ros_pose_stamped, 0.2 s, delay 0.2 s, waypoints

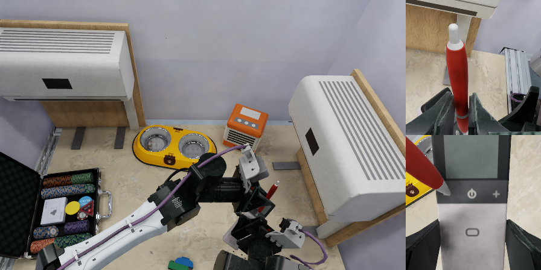R 200 -192 251, 90 -25 -35, -41 -75 -52, 55. L 228 -212 357, 5 -99 -16, -98 -8 18, 11. Camera -9 -3 939, 60 -9 -80, -5 -100 7
right_pose: {position: {x: 0.2001, y: -0.1919, z: 0.2505}, orientation: {x: -0.747, y: 0.341, z: -0.564, w: 0.088}}
right_gripper: {position: 0.0555}
left_pose: {position: {x: 0.2281, y: -0.2117, z: 0.3570}, orientation: {x: 0.597, y: -0.471, z: 0.427, w: 0.490}}
left_gripper: {position: 0.0108}

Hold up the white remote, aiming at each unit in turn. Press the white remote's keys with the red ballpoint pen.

right_pose: {position: {x: 0.2005, y: -0.1917, z: 0.2499}, orientation: {x: -0.747, y: 0.340, z: -0.565, w: 0.086}}
right_gripper: {position: 0.0140}
left_pose: {position: {x: 0.2283, y: -0.2120, z: 0.3545}, orientation: {x: 0.597, y: -0.475, z: 0.426, w: 0.486}}
left_gripper: {position: 0.0000}
